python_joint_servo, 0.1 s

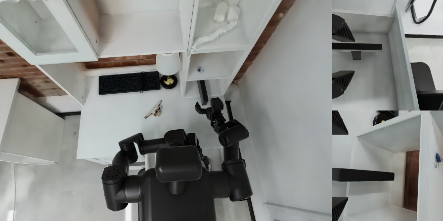R joints 3 -13 -10 -146 -34 82 -11, 483 -236 131, 81 12 -57, 14 -99 -1, 108. L joints -40 9 -79 -112 -31 -1 -89, 103 -170 44, -33 -32 -89, 3 94 -35, 56. Camera 15 25 1199, 37 -1 -93, -7 -100 -2
right.servo_j([0.050, -0.232, -0.182, -2.545, -0.587, 1.431, -0.191])
right.gripper.move(0.108)
left.servo_j([-0.703, 0.154, -1.382, -1.952, -0.542, -0.025, -1.557])
left.gripper.move(0.056)

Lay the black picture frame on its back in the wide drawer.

left.servo_j([-0.758, 0.126, -1.430, -1.921, -0.522, 0.000, -1.523])
